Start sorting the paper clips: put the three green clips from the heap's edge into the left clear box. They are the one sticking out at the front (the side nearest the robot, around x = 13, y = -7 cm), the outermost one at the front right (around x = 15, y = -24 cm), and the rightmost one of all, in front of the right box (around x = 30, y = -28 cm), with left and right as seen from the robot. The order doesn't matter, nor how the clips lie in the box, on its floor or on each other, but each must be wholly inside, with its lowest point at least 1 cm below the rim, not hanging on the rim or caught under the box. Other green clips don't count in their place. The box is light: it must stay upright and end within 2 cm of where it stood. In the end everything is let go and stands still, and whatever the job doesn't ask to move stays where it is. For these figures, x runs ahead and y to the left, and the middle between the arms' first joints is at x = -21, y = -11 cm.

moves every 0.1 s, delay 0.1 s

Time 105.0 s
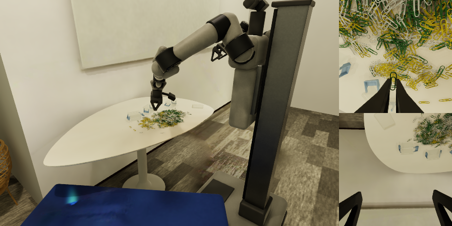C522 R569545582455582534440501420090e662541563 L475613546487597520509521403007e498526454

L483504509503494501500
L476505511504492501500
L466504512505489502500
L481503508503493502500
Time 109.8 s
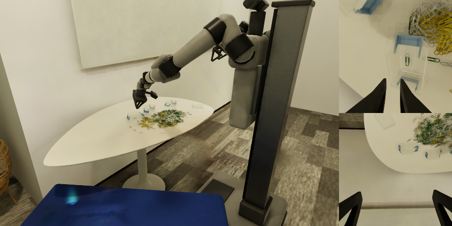C522 R569545582455582534440501420090e662541563 L450614558473593525533533412017e500535469

L528500503497507497500
L530500504497508497500
L536501506496509496500
L524500504497506497500
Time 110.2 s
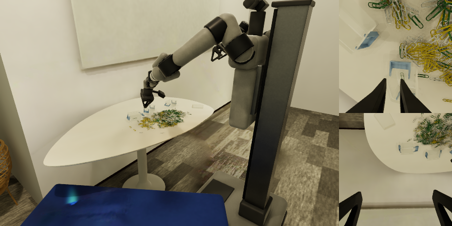C522 R569545582455582534440501420090e662541563 L462614560479595524525529407017e500533467

L523500505497506498500
L530500506496508498500
L540501509496510497500
L527499507498507498500
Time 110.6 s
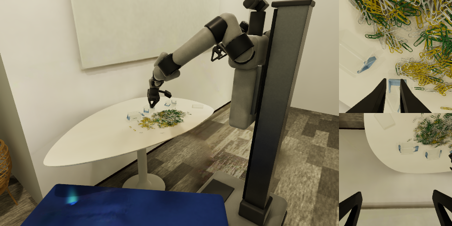C522 R569545582455582534440501420090e662541563 L473614562484596521516524404017e500533468

L524499506497507498500
L529501505496508498500
L538502507495510497500
L529500507497508498500
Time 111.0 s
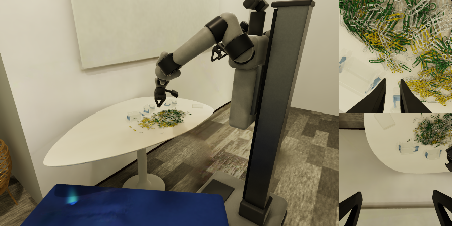C522 R569545582455582534440501420090e662541563 L484615564489598519507520402017e500533470

L525499507497507498500
L529500506496508498500
L538502507495511498500
L527500506497508499500
